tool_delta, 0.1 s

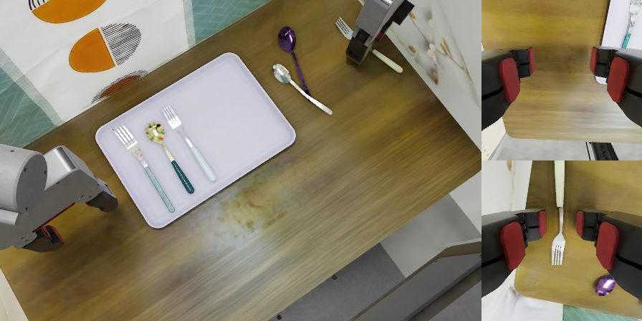R 293 1015 538, -1 100 0, -64 -1 -77, 62. L -310 924 116, 0 100 0, 83 0 56, 106. Camera 1032, 0 97 25, 100 0 0

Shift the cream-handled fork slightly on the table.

R500500501500500500494 L500500500500500500501
